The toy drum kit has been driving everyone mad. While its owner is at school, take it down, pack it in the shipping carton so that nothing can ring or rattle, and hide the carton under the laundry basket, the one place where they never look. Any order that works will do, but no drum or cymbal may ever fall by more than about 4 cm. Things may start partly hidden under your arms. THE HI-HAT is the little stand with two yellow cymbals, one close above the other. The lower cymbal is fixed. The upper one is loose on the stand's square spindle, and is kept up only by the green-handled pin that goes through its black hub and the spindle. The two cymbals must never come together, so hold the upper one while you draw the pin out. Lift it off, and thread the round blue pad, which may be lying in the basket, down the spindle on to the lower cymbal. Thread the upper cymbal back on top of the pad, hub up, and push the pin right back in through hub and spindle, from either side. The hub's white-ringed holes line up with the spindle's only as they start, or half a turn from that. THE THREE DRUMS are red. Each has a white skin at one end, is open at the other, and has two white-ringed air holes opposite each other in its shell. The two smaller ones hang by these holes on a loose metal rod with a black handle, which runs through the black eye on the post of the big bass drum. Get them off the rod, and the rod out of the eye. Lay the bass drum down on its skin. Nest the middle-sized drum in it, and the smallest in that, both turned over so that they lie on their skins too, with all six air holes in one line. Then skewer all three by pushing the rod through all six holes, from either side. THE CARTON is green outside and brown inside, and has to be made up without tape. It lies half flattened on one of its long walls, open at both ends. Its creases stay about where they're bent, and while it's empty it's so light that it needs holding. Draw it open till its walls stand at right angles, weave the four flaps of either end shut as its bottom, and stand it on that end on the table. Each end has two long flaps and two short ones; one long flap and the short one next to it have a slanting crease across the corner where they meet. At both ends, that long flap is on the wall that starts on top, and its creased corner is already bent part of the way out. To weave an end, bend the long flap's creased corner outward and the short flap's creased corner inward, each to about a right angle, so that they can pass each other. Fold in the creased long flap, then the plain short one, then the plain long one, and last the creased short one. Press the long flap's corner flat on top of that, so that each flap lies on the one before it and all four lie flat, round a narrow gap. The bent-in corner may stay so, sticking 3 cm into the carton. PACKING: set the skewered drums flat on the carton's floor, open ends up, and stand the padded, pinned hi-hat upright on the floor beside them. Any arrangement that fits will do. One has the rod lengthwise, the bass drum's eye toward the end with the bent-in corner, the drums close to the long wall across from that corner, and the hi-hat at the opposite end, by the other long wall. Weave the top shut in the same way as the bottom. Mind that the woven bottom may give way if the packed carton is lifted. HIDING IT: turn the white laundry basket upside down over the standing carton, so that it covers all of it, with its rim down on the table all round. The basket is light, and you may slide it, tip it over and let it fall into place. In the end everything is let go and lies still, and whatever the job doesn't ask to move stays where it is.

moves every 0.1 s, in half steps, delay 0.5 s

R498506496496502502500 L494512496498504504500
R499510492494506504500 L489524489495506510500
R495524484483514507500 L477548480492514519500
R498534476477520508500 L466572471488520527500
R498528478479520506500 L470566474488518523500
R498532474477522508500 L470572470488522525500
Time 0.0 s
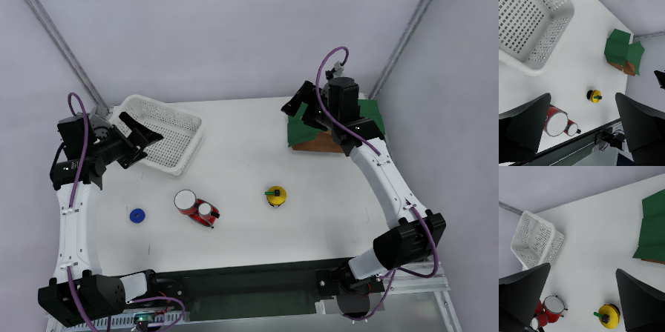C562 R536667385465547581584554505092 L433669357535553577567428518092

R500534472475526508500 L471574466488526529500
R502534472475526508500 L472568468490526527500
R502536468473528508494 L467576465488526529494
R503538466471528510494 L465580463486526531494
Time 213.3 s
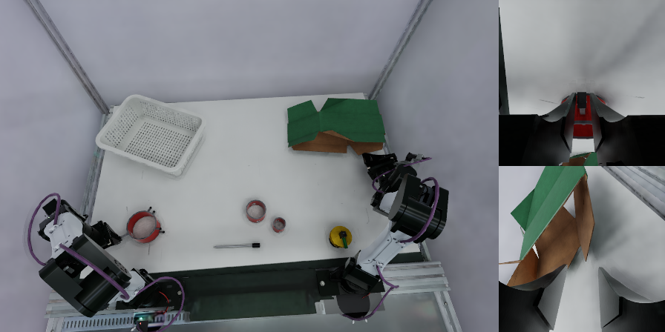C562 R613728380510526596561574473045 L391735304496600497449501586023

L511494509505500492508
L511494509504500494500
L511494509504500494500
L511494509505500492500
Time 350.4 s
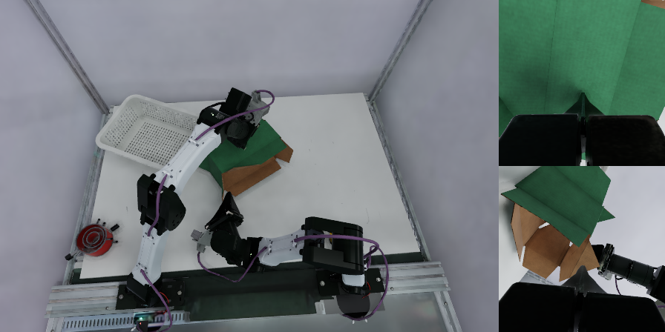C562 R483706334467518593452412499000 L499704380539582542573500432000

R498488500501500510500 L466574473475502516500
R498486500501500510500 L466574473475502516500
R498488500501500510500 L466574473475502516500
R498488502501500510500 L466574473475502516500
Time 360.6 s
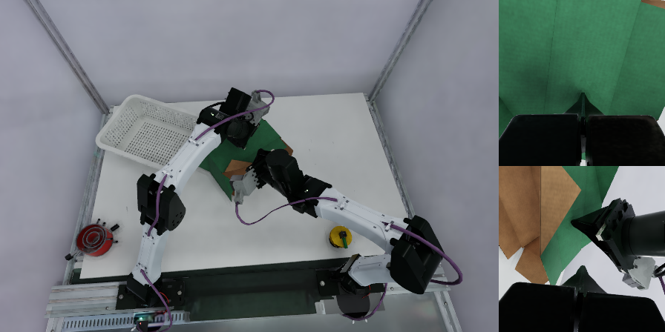C562 R509688362445544571473410535000 L499704380539582542573500432000

R489584481492490497500 L468572473475500516500
R491596483492492497500 L468572473475500516500
R491596483494494498500 L468572473475500516500
R489592485496494500500 L468572473475500516500
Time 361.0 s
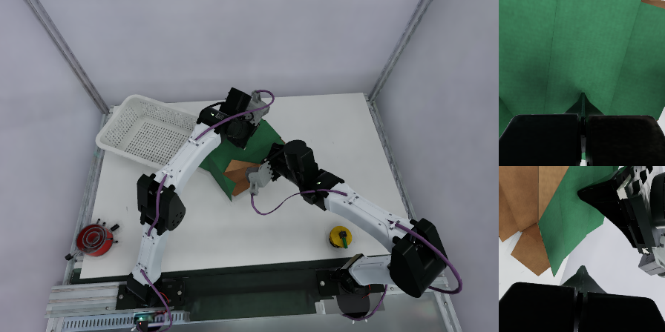C562 R518690368446546571472411536000 L499704380539582542573500432000

R487586489 L468572473475500516500
R480584496 L468572473475500516500
R478582500494496498500 L468572473475500516500
R482570497494496498500 L468572473475500516500
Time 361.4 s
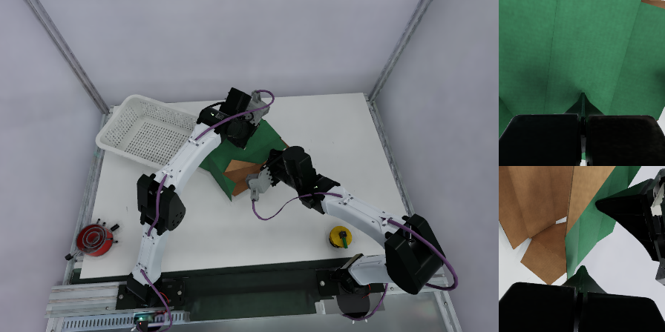C562 R518699367445547569470412536000 L499704380539582542573500432000

R486558497492496497500 L468572473475500516500
R486548499492496497500 L468572473475500516500
R484546499492496495500 L468572473475500516500
R482544501492496495500 L468572473475500516500
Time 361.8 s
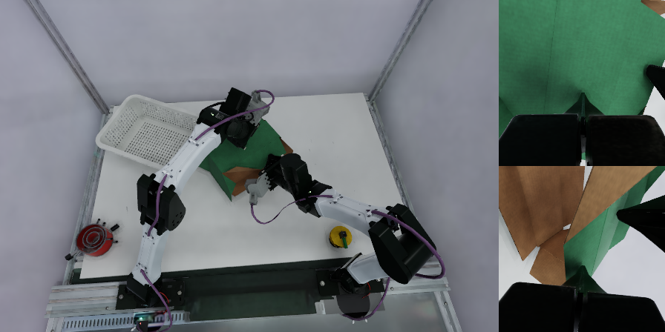C562 R516708368444546569470411535000 L499704380539582542573500432000

R482536501492496497500 L468572473475500516500
R484524503494496498500 L468572473475500516500
R482516505 L468572473475500516500
R479510506 L468572473475500516500
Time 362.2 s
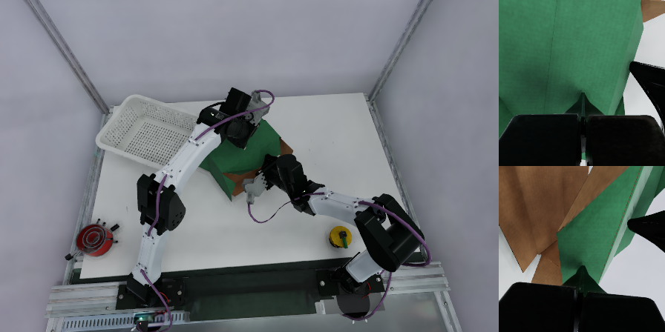C562 R514712371444545570471411534000 L499704380539582542573500432000

R480510504 L468572473475500516500
R484510499 L468572473475500516500
R486510493496496500500 L468572473475500516500
R489510491496496500500 L468572473475500516500
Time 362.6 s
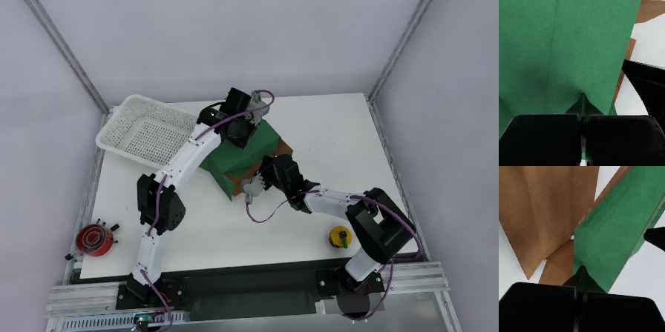C562 R513717372445548569469412536000 L499704380539582542573500432000

R489508491496496500500 L468572473475500516500
R489508491 L468572473475500516500
R488508493 L468572473475500516500
R488508493 L468572473475500516500
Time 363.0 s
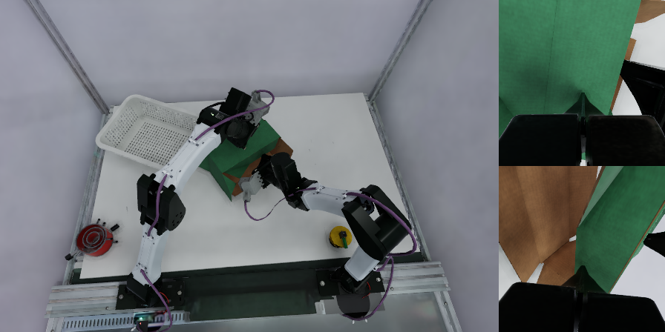C562 R512717374445548569469412536000 L499704380539582542573500432000

R490508493 L468572473475500516500
R490508493 L468572473475500516500
R490508493 L468572473475500516500
R488508493 L468572473475500516500
R488508493 L468572473475500516500
R490508493 L468572473475500516500
R490508493 L468572473475500516500
R492508493 L468572473475500516500
R492508493 L468572473475500516500
R492508493 L468572473475500516500
R492508493 L468572473475500516500
R490508493 L468572473475500516500
R492508493 L468572473475500516500
R492508493 L468572473475500516500
R492506493 L468572471475500516500
R492506493 L468572471475500516500
R492506493 L468572473475500516500
R492506493 L468572471475500516500
R506508476 L466572471475500516500
R519512459 L466572471475500516500
R546516447 L464572469475500516500
R573518439 L462572469475500516500
R582506448 L460572467475500516500
R590498471506502504500 L458572467475500516500
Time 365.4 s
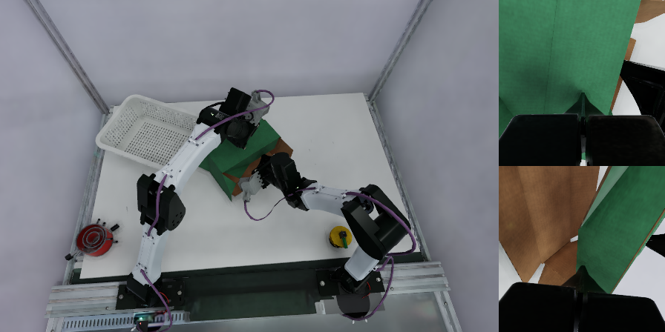C562 R511718374445548568469412537000 L499704380539582542573500432000

R597500487508502505500 L456572467475500518500
R599508494506502502500 L456572467475500518500
R594508507 L457572465475500518500
R585502519506496500500 L457572465475500518500
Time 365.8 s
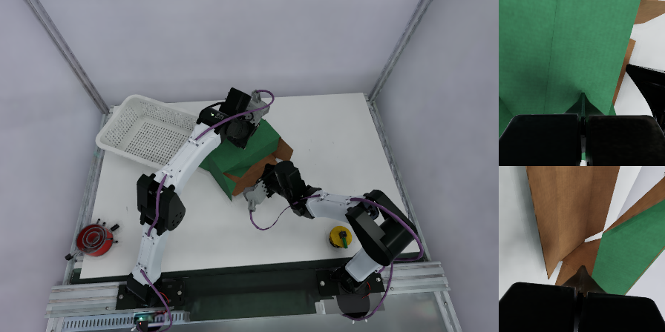C562 R516722366444552565466414539000 L500704380539582542573500432000

R578496530506494500500 L457572465472500520500
R555496544506492498500 L457572465472500520500
R529498560504490498500 L457572465472500520500
R506500553502490498500 L457572465472500520500
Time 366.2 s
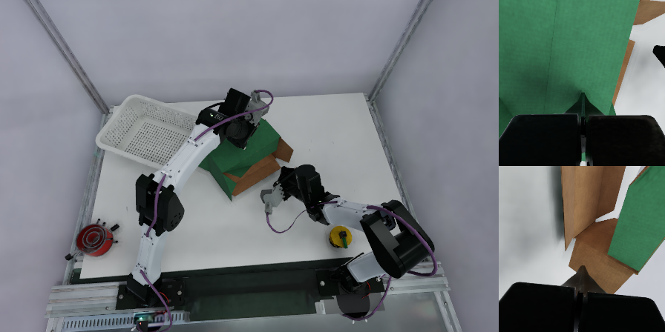C562 R531724365446551567470414540000 L500704380540581543573500431000

R489502543500492498500 L457572465472500520500
R480504529 L457572465472500520500
R467506508 L457572465472500520500
R465510487 L457572465472500520500
